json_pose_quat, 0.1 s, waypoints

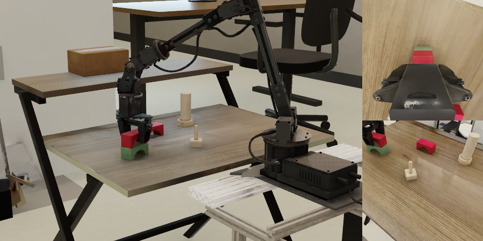R 281 198 51, 0 0 -100, 96 27 0, 45. Camera -773 865 429, 77 -58 -27, -60 -80 0
{"arm": {"position": [0.281, 0.198, 0.051], "rotation": [0.002, 0.603, 0.797, -0.001], "gripper": 0.045}}

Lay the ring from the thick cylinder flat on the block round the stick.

{"arm": {"position": [0.281, 0.198, 0.055], "rotation": [-0.003, 0.605, 0.796, -0.002]}}
